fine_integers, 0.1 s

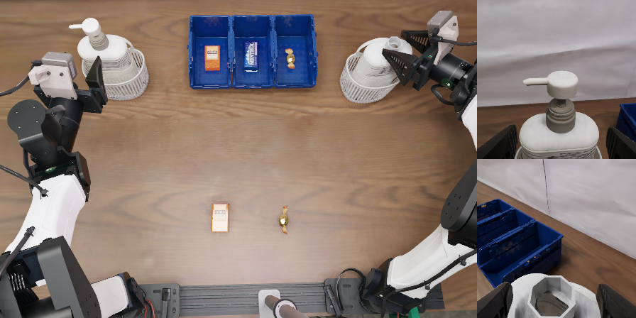R 482 -301 199, 69 67 -25, 69 -72 -3, 59. L 432 311 240, 99 -13 -9, -13 -99 2, 60. Camera 30 36 908, 29 -2 -96, -3 -100 1
48151,-30131,19854,-20219,-7801,-15400,5920,43205,31086,23955,22416,-1338,20486,5964

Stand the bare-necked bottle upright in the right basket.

47327,-31163,22298,-20334,-7811,-15474,5976,43205,31082,23935,22415,-1318,20468,6032
